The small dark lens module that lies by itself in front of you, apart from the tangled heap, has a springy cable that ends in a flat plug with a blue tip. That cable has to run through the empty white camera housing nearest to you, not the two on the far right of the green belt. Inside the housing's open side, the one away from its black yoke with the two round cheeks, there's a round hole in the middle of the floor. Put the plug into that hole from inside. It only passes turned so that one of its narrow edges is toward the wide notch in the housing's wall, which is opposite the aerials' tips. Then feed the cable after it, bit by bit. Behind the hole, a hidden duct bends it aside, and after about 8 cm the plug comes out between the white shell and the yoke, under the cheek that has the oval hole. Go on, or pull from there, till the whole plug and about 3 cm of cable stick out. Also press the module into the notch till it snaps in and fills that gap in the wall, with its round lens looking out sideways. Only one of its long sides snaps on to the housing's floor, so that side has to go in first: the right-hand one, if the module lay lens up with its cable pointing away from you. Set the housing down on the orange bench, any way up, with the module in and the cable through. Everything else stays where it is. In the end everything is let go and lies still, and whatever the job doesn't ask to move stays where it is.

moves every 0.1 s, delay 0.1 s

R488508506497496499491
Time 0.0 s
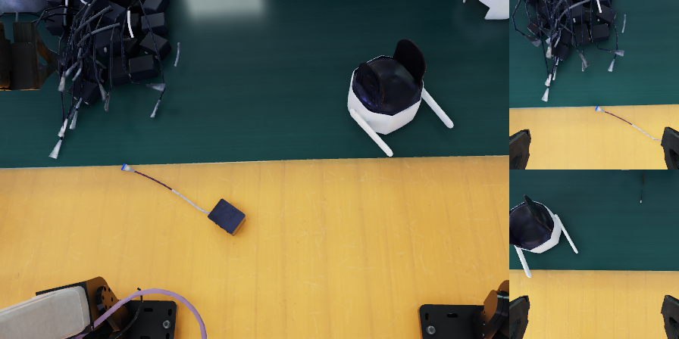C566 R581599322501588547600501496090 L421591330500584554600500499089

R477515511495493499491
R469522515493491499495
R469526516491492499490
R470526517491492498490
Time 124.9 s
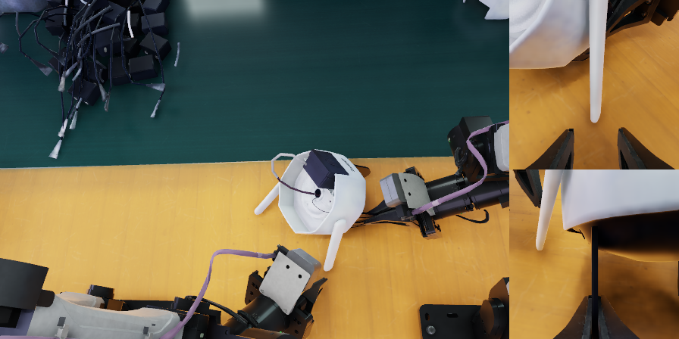C566 R530667298411544487486503599003 L508657274562551559576480438029

L505501501502505499500
L503500499501504499500
L501500499501504499500
L500501499500503499500
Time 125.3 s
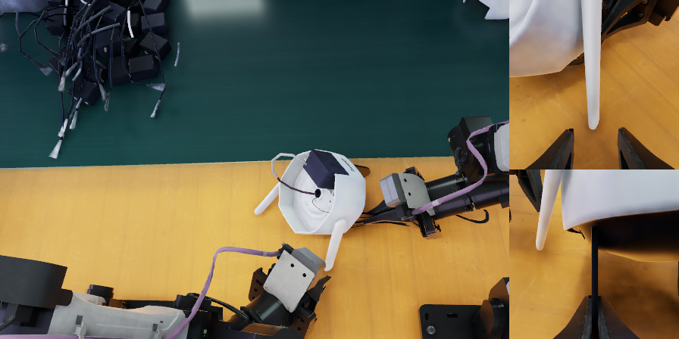C566 R530667298411544487486503599003 L510657274563550559575480437029

L500501499500503499500
L498502500
L499502500
hold
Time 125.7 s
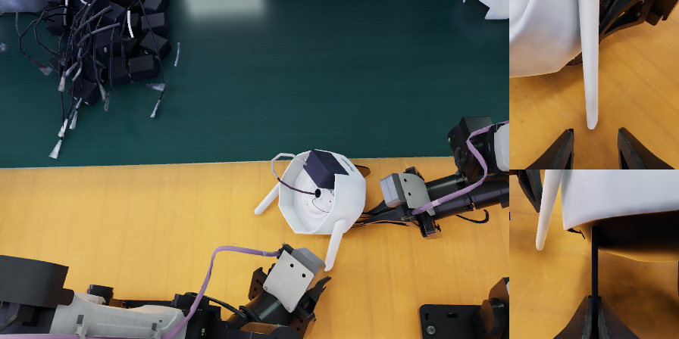C566 R530667298411544487486503599003 L509657274564550558574480435029

hold
hold
hold
hold
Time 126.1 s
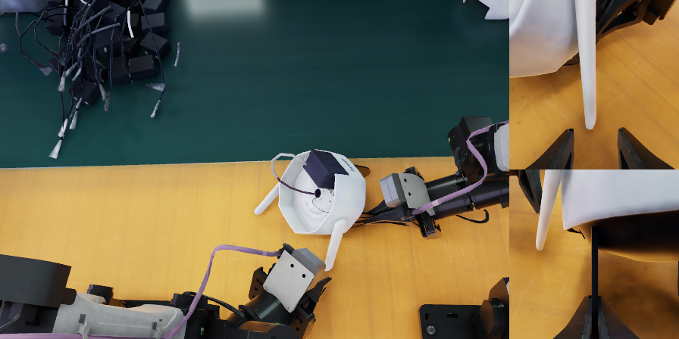C566 R530667298411544487486503599003 L510657274565550557573479434029

hold
L503504505
L507507508
L509508509
L510502504
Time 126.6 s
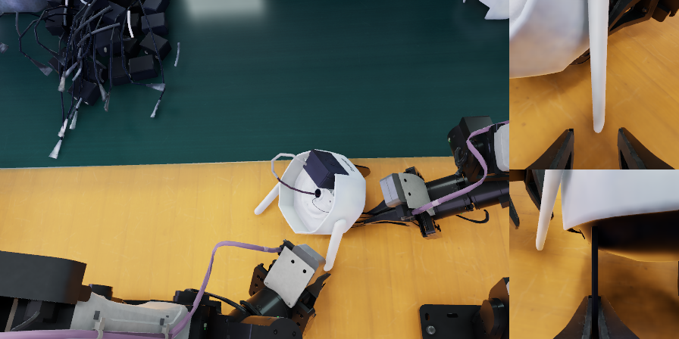C566 R530667298411544487486503599003 L509661276563552558574482436029

L513497502500501497495
L514496502500501496495
L515498503500501497494
L514499504
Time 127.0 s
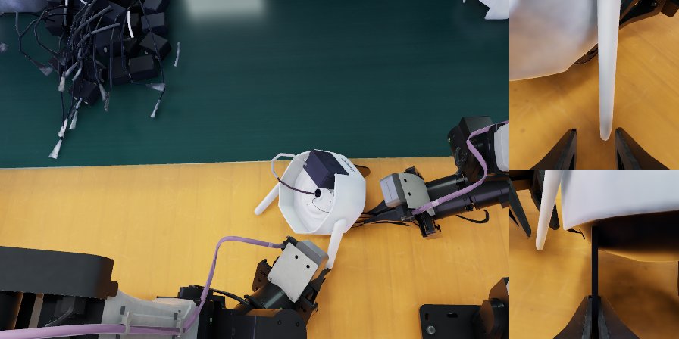C566 R530667298411544487486503599003 L511662278563552558574482435024

L515497503500501497500
L514497503500501497500
L511496502500500497495
L509496501500500497495
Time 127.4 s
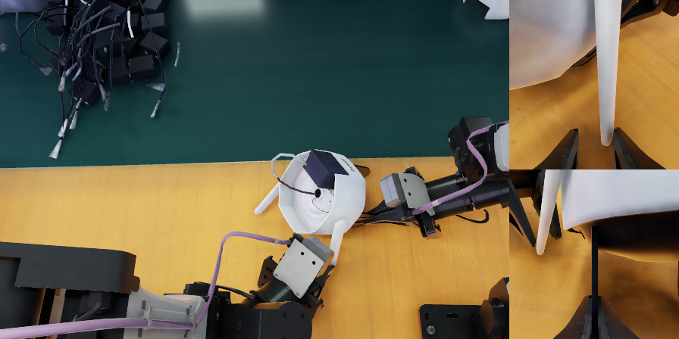C566 R530667298411544487486503599003 L513663279564551557573481434021

L507495502500499498491
L506495502500499498491
L505496503501499499493
L504496504501498499495
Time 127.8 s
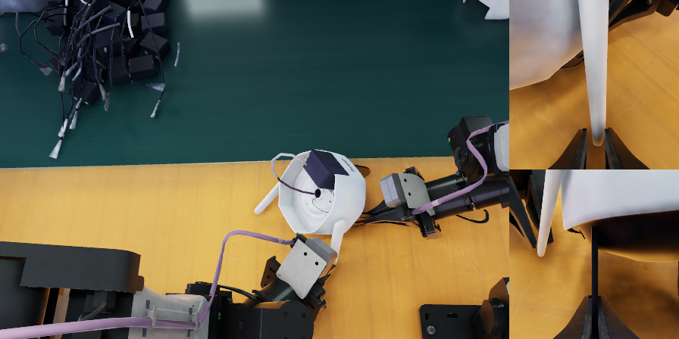C566 R530667298411544487486503599003 L514663278566552555572480433009

L503496504501498499495
L502496504501498499495
L502496504501498498495
L502496504501498498495
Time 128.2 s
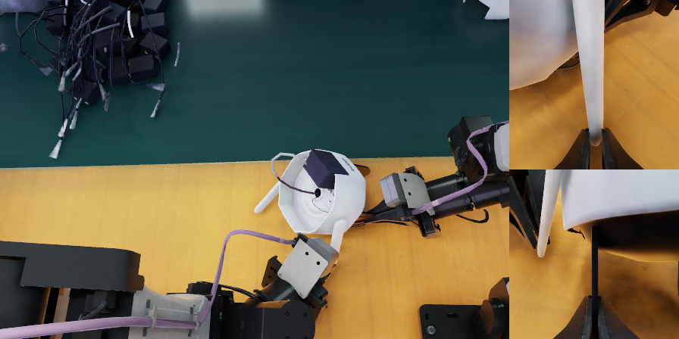C566 R530667298411544487486502599003 L514663278565552555572480434007

L502496503501498498506
R500500498 L502496503
R500500498 L501496503
R500500498 L501496502
